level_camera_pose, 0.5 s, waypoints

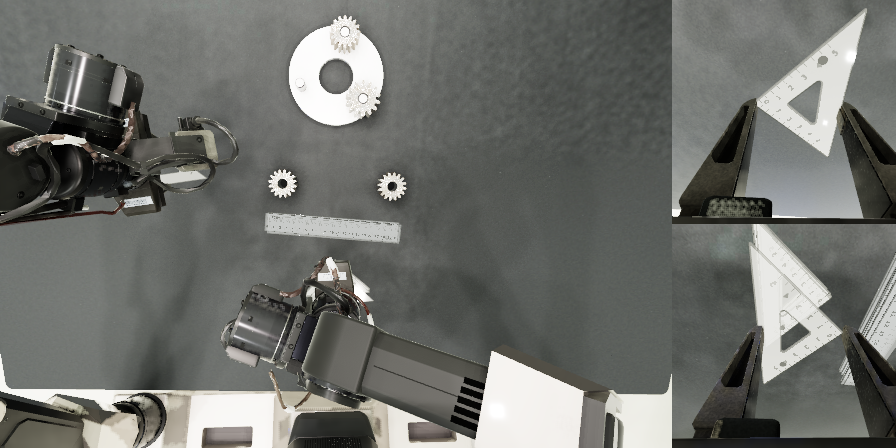R -3 499 -175, 1 100 0, -5 0 100, 54. L -241 492 4, -1 100 0, 14 0 -99, 53. Camera 563, -1 99 -16, 100 1 0
R499625206501600500495500600054 L440623251499600500514500401053

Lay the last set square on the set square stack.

R498627206501600500494500600041 L440623251499600500513500401040
